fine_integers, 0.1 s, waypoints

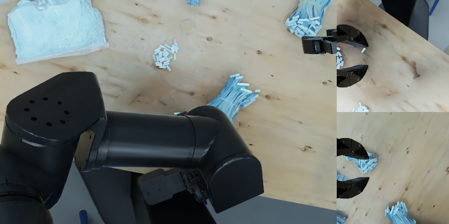R 282 -232 112, 0 0 -100, -26 97 0, 43. L 83 6 15, 9 3 -100, 92 38 10, 44. Camera 297 199 850, -20 -18 -96, 3 -98 18
28235,-23188,11172,-4090,31143,44,4345,8270,573,1484,17078,25661,1207,4376

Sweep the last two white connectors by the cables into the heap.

28215,-23163,11179,-4112,31147,63,4304,11591,2401,1458,16885,25761,1339,4339
